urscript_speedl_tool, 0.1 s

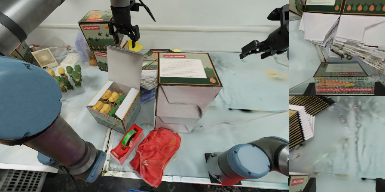R 463 336 469, 1 89 46, 100 0 -2, 87. L -98 345 588, 0 100 1, 92 0 -40, 88. Camera 756, -1 79 61, 100 1 0

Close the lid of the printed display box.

speedl(in_tool([0.000, 0.000, 0.000, 0.00, 0.00, 0.00]), a=5) # right
rq_move(2) # right
speedl(in_tool([0.010, 0.001, 0.054, 0.00, 0.00, 0.00]), a=5) # left
rq_move(0) # left
